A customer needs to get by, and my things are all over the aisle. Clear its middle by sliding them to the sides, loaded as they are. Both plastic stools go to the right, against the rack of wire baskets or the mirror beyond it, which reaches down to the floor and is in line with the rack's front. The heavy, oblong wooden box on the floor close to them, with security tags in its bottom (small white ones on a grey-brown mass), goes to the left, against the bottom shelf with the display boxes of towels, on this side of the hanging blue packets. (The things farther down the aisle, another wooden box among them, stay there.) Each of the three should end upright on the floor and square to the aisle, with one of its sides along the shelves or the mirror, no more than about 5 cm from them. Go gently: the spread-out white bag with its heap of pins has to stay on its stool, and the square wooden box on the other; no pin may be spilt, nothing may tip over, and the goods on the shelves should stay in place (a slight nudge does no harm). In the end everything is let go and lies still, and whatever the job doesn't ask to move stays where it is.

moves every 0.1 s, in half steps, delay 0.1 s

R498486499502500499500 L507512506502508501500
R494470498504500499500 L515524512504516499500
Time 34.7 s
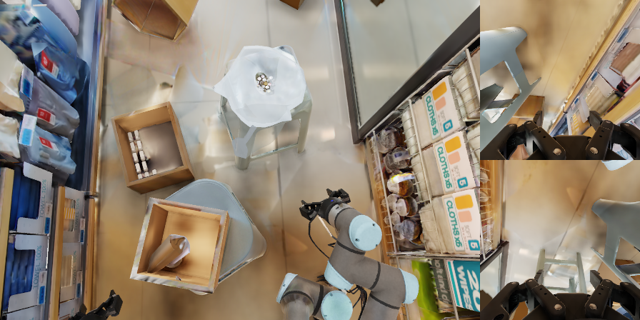C576 R562788292481588543408500461087 L394782217479586546409500459087

R488438497511498497500 L530552527507534498500
R485412494516498496500 L544574537511548497500
R477376492522496496500 L559600551516566496500
R472348490526496495500 L569620560518578495500
R468326487531496494500 L577634567521588493500
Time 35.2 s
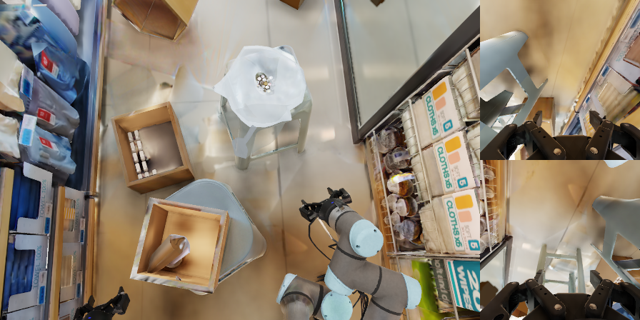C576 R560776291483585550409505460087 L400792222492584554402503481087

R466312487533496492500 L583642570522592494500
R464304486535494493500 L585646569522594494500
R462300486536494491500 L585646569522596494500
R462298486536494491500 L581642561522594494500
R462298486536494491500 L576636556522592494500
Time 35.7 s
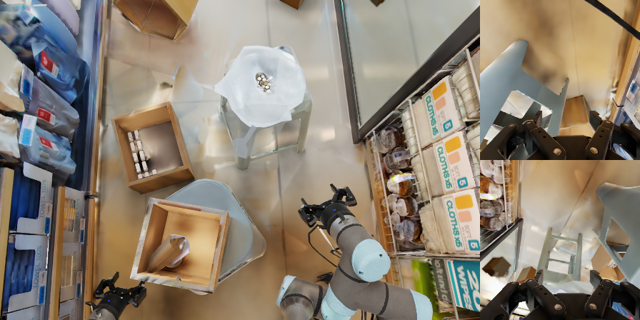C576 R555747289484576563410516459087 L413814233523578559405506530087

R464296486538496492500 L568626547522590494500
R464296486538496492500 L561616541522586494500
R464298486537496493500 L553604533521580493500
R464300486535494493500 L547596527519576493500
R466318487533494494500 L536578520516562494500
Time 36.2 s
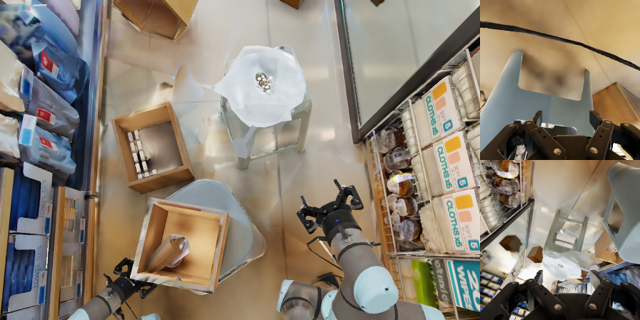C576 R549717287486563576412527461087 L422832240551571549428503569087

R470334488529496493500 L529562516514552495500
R475368491524496494500 L518542511509534496500
R481394493518498495500 L511526507505522497500
R486430496513498497500 L505514503502512499500
R492456498507500498500 L503506503
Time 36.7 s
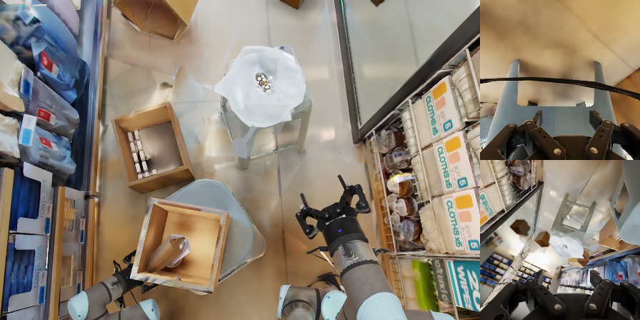C576 R546695286486553584414535463087 L426840242562567541445500583087

R496476499
R498488499
R500494500
hold
hold
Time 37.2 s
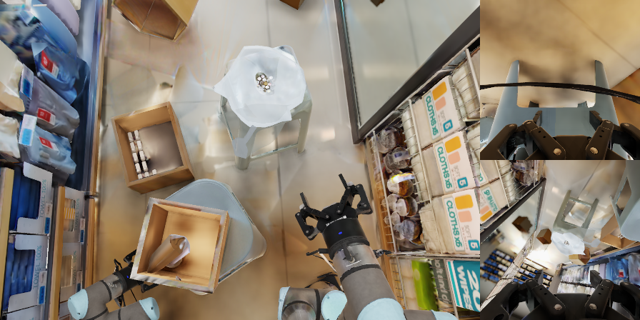C576 R545692286486552584414536464087 L426840242562567540446500584087

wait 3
L503502503
L507504506
L510508509
L512510509
L514514510
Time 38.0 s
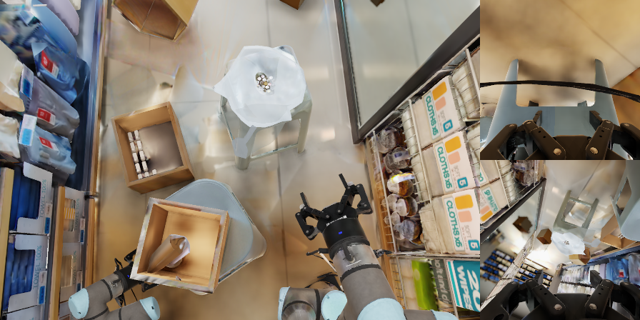C576 R545692286486552584414536464087 L427840243562567540446500584087

L514514510
L514514510
L514514510
L516512510
L518510511
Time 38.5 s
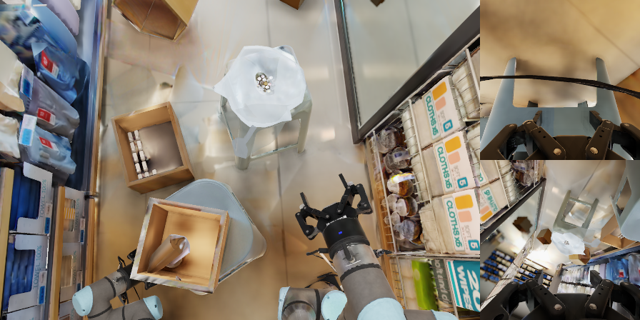C576 R545693286486552584414536464087 L429842245562567540446500584087

L519506513
L521504514
L522504516500502500500
L524502517
L528502520500504500500
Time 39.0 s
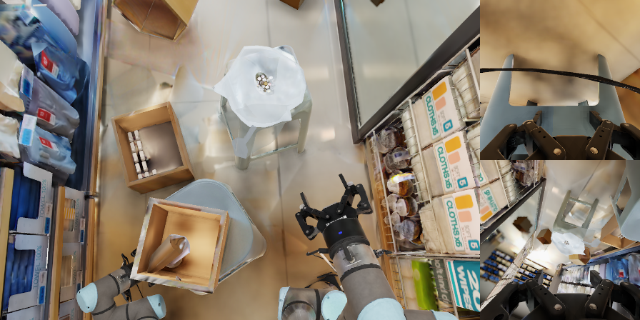C576 R545693286486552584414536464087 L432842247563567540446500584087

L531500523
L536500526500506500500
L540498529500508500500
L544498535500508500500
L550498538500510500500
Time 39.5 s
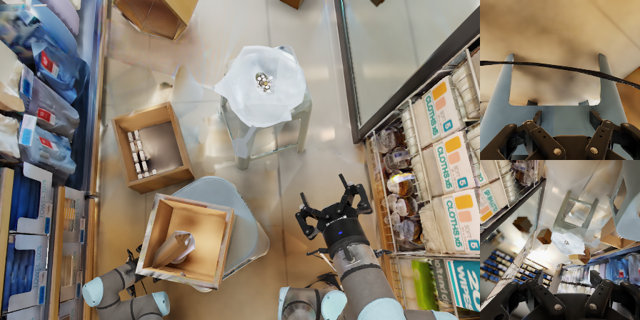C576 R545693286486552584414536464087 L437842251564567539448500586087

L553498541500510500500
L557498542500512500500
L558496545500512500500
L560496545500512500500
L563496544500512500500
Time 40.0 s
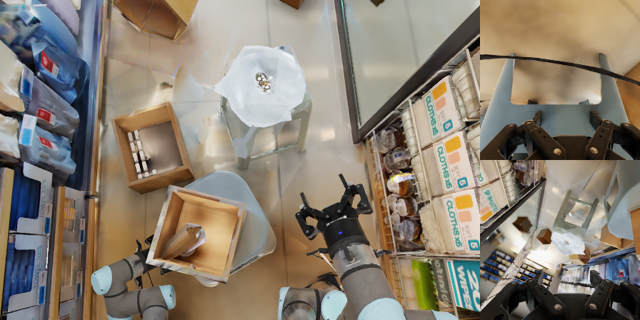C576 R545692286486552584414536464087 L445842257566567535453500588087

L563496544500512500500
L563498544500512500500
L563498544500514500500
L563498542500514500500
L563498542500514500500
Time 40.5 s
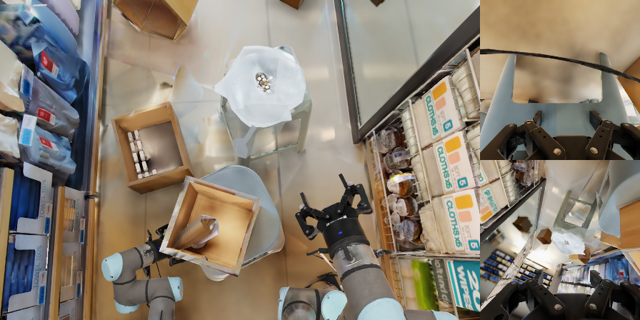C576 R545692286486552584414536464087 L454841264568567531459500591087

L562498538500512500500
L560498537500512500500
L556498532500512500500
L552498531500510500500
L547498527500510500500
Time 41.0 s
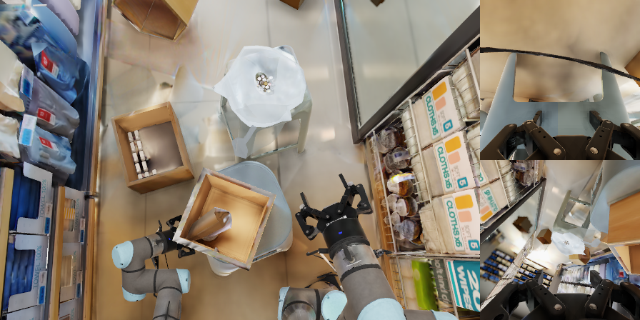C576 R545692286486552584414536464087 L463841269570567526465500594087

L543498524500510500500
L538498521500508500500
L537500518500508500500
L533500517500506500500
L529500514500506500500
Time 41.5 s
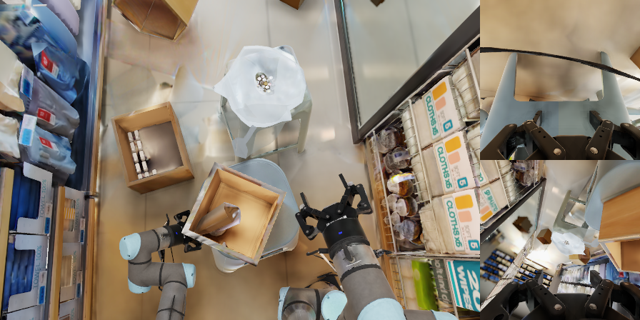C576 R545692286486552584414536464087 L469840273571567523469500595087

L522500510
L515500506
L507500504
L504502501
hold
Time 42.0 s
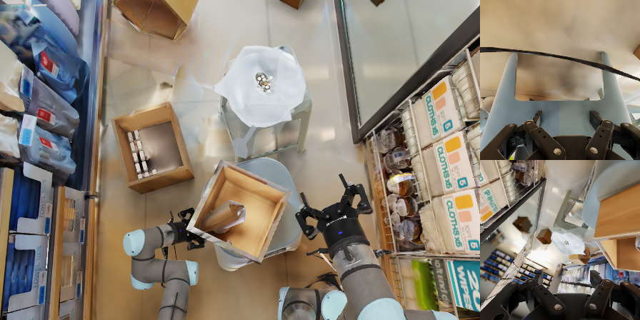C576 R545692286486552584414536464087 L472840274571567522470500595087

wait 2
L508502502
L513500506500504500500
L520500510
L525500513500506500500
L531500515500508500500
L537500516500508500500
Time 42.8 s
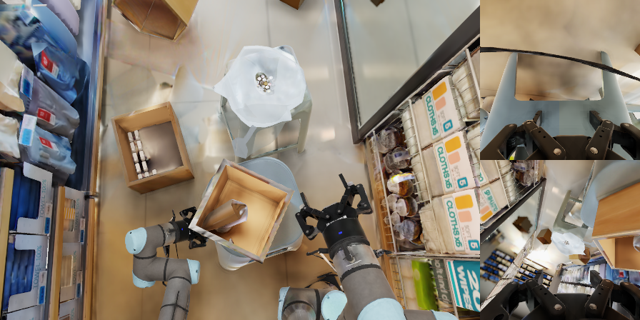C576 R545692286486552584414536464087 L474840275571567521472500596087

L542500520500510500500
L548498521500510500500
L556498523500512500500
L562498523500512500500
L568498523500514500500
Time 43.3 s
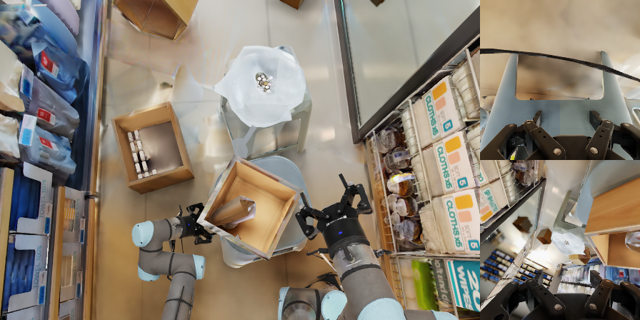C576 R545692286486552584414536464087 L481839279572567518477500597087

L574498524500514500500
L577498523500514500500
L579496521500514500500
L580496518500512500500
L581496516498512499500
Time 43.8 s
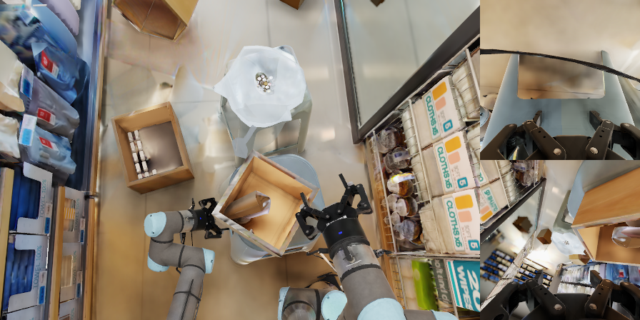C576 R545692286486552584414536464087 L492839282573567513484499599087

L579498513498512499500
L579498513498512499500
L500500500500500500500
L500500500
L478502496
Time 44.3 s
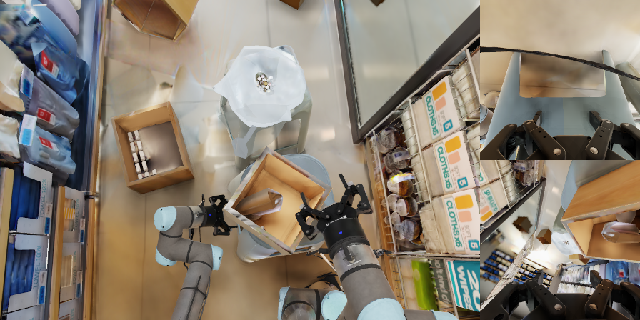C576 R545692286486552584414536464087 L498838283574567510487500599087

L478502496
L482500497
L488500497
L492500498
L494500498
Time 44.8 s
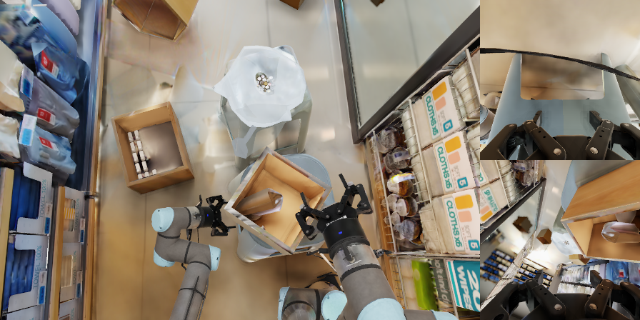C576 R545692286486552584414536464087 L495838283574567511486500599087

hold
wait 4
L503506503
L503510505
L504516507
L504520507
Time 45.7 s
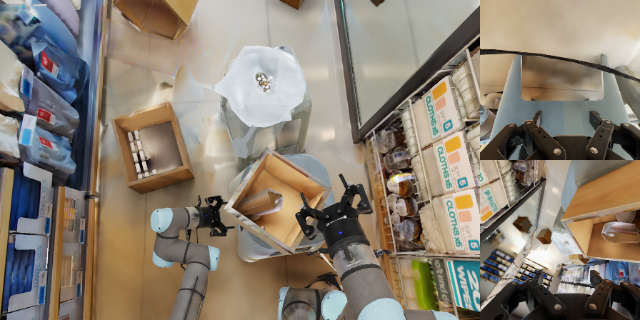C576 R545692286486552584414536464087 L495839283574567511486500599087

L504522509
L504522509
L504522509
L504522509
L510518509
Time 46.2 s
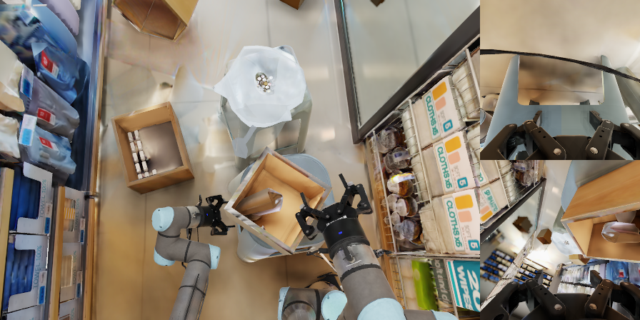C576 R545692286486552584414536464087 L495842284574567511486500599087

L514514508
L521508508
L525504509499502502500
L528502510
L530500510499504502500
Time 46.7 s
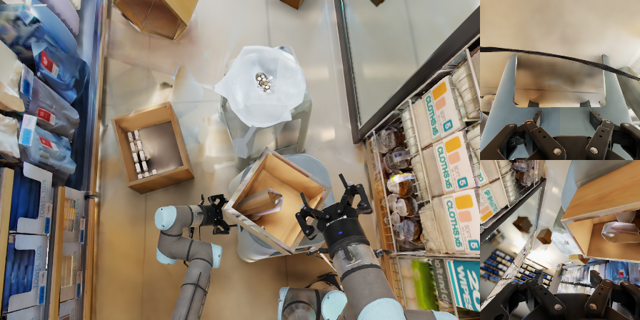C576 R545692286486552584414536464087 L498843285574567511486500599087

L535500509
L537500508500506500500
L542498507
L544498508
L548498507498506499500
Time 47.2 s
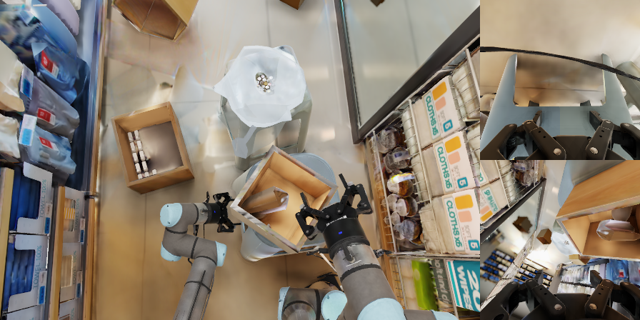C576 R545692286486552584414536464087 L503843286574567509488500599087

L552498508498506499500
L554496508500506500500
L558496507500506500500
L561496506500506500500
L561496504500506500500
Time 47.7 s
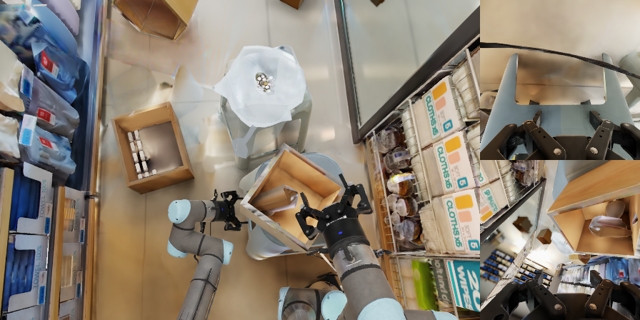C576 R545692286486552584414536464087 L510842287574567507491500600087

L563496505500506500500
L564496503
L500500500500500500500
hold
L490502499
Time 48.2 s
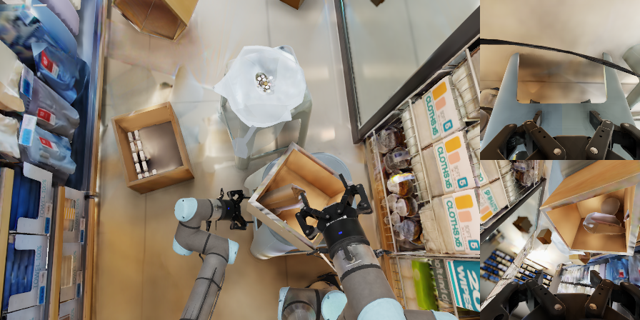C576 R545692286486552584414536464087 L514841288574567506492500600087

L488502499
L492502500
L496500499
hold
hold
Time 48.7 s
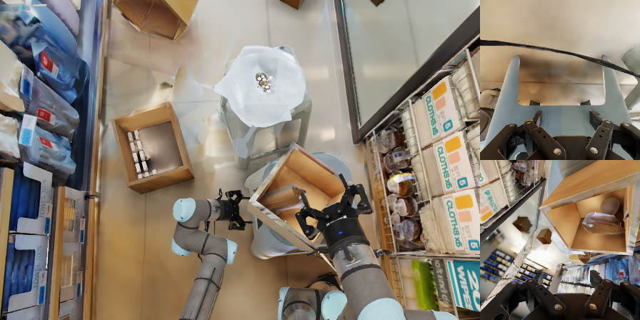C576 R545692286486552584414536464087 L512842287574567506492500600087

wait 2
L504498499500500494500
L504498499501500488500
L507498498503500474500
L505500497502500463500
L505500495502500453500
L506498493504500445500
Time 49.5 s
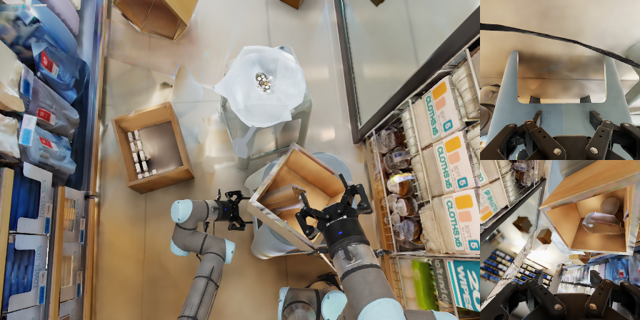C576 R545692286486552584414536464087 L514841287581558507492500600087

L504498493503500449500
L502498492502500453500
L506500493501500465500
L510502494500500477500
L515502498499500487500
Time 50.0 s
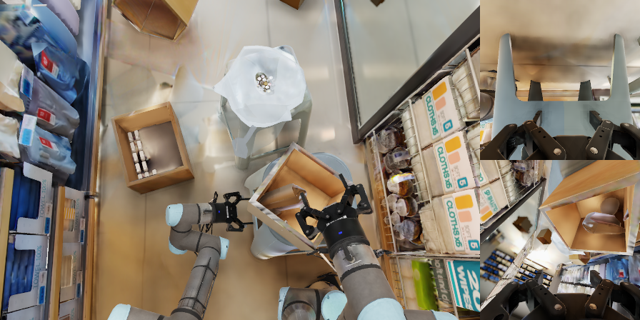C576 R545692286486552584414536464087 L515840286593537508492500600087

L519504499
L522502502
L526500503
L530500504500502500500
L532500505
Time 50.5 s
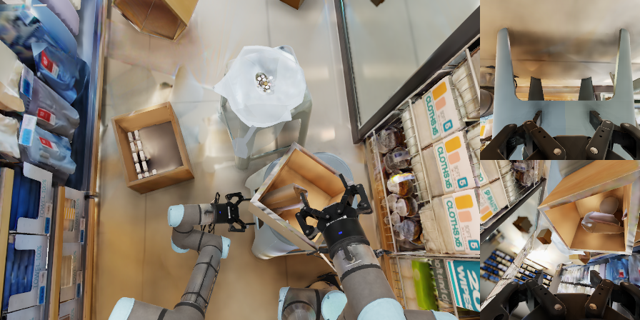C576 R545692286486552584414536464087 L518840286594534508492500600087

L534500503
L536500504500504500500
L539500502
L541500503
L545500502
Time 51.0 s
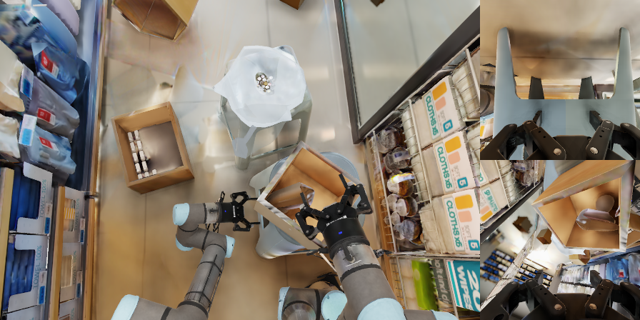C576 R545692286486552584414536464087 L523839287594534506493500600087

L547500502
L549498503500502500500
L551498501
L551498501
L554498500500504500500
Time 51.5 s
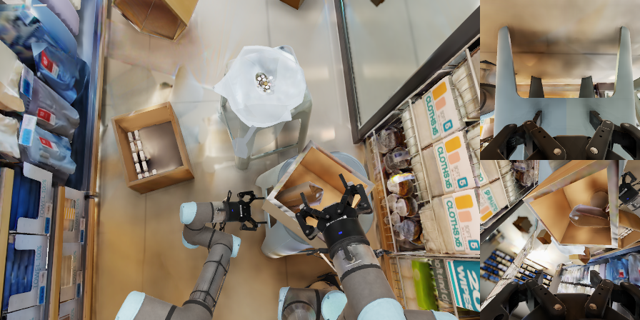C576 R545692286486552584414536464087 L529839287594534506494500600087

L552498500
L500500500500500500500
L500500500
L490502499
L489502501
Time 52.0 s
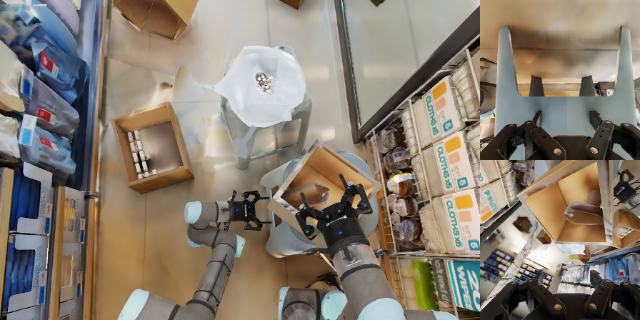C576 R545692286486552584414536464087 L532838287594534505494500600087

L492500500
L494500500
hold
hold
hold
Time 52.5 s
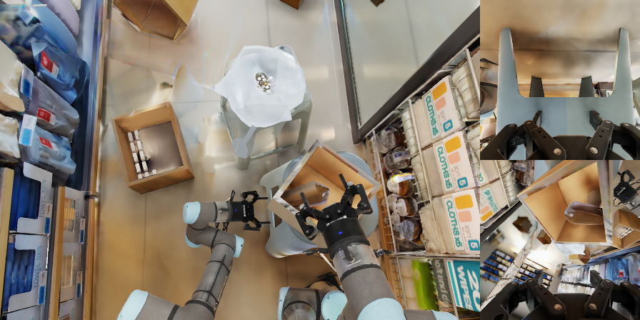C576 R545692286486552584414536464087 L531838287594534505494500600087

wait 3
L510498501
L518498501
L525498500
L531496502
L533498501
L535500501
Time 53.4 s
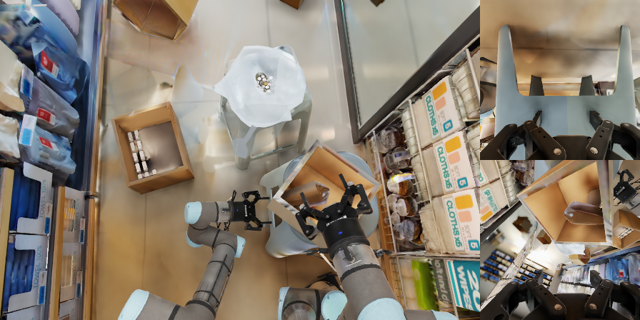C576 R545692286486552584414536464087 L533838287594534506494500600087

L537500500
L537500500
L537500500
L537500502
L537500502
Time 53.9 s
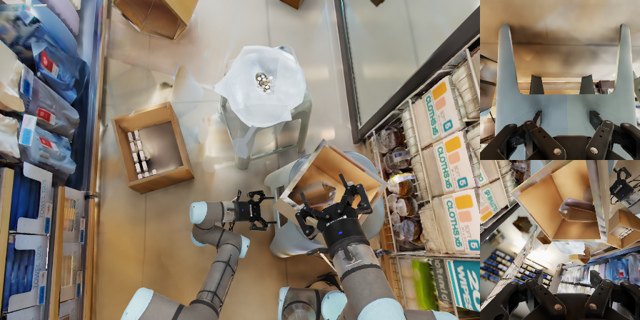C576 R545692286486552584414536464087 L538837287594534506494500600087

L537502502
L537502500
L537502500
L537502500
L537500500
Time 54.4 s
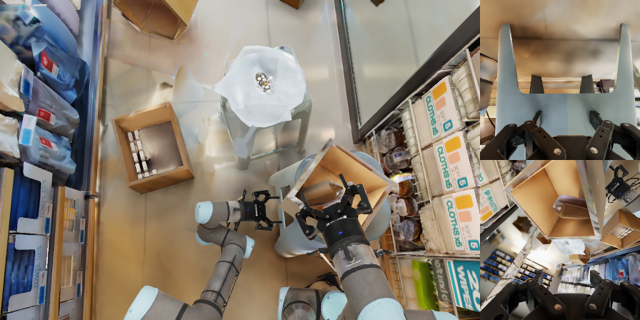C576 R545692286486552584414536464087 L543837287594534506494500600087

L537500500
L537500500
L537500500
L537500500
L537500500
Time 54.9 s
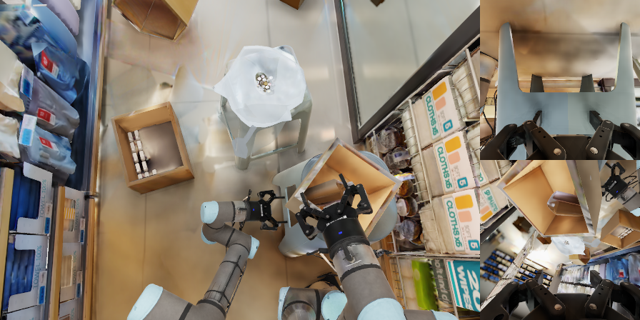C576 R545692286486552584414536464087 L548836287594534506494500600087

L537502502
L531502502
L529502502
L527502501
L525502500
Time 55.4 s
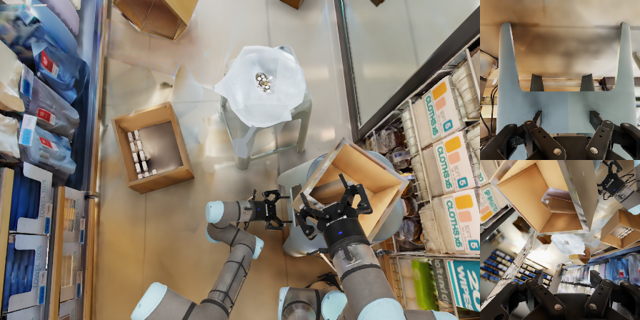C576 R545692286486552584414536464087 L552836287594534506494500600087

L525502500
L523502500
L523502500
L521502499
L519502499
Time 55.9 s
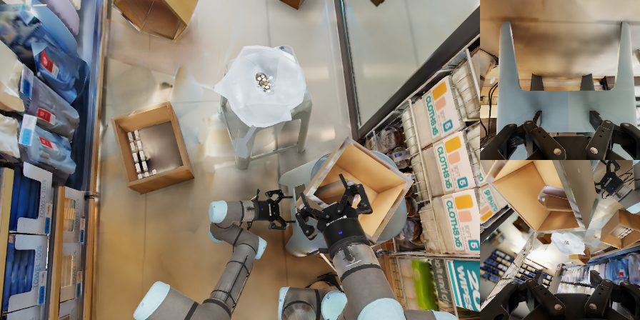C576 R545692286486552584414536464087 L555835287594534506494500600087

L519504499
L517504498
L516504500
L515504500
L515504500
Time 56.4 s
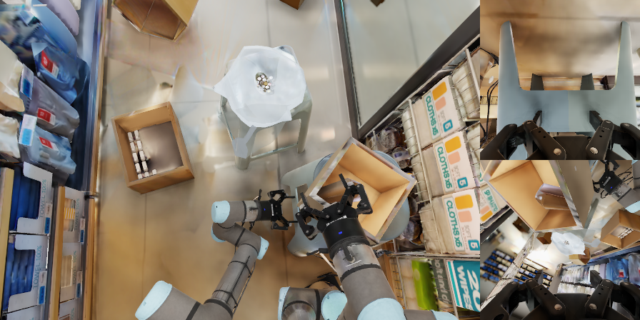C576 R545692286486552584414536464087 L557835287594534506494500600087

L513504499
L513504499
L513504499
L513502499
L513504499
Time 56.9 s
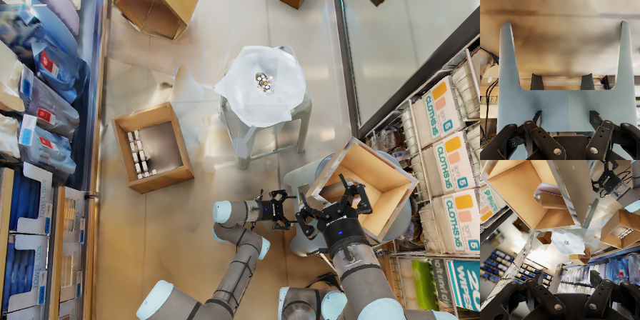C576 R545692286486552584414536464087 L558835287594534506494500600087

L512502501
L512504501
L512504501
L513504499
L511504499
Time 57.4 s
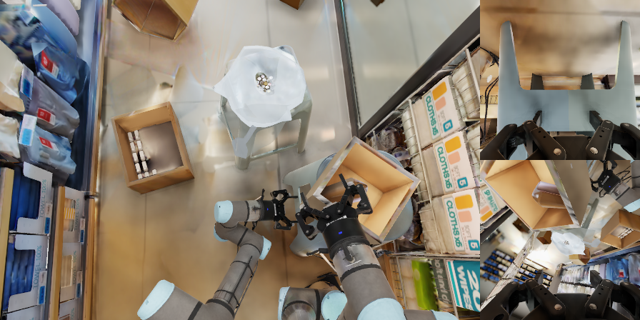C576 R545692286486552584414536464087 L560835287594534506494500600087

L508504500
L508504500
L500500500
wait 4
L485498500500498500500
L471498500
L438494508499490502500
L411490515499484504500
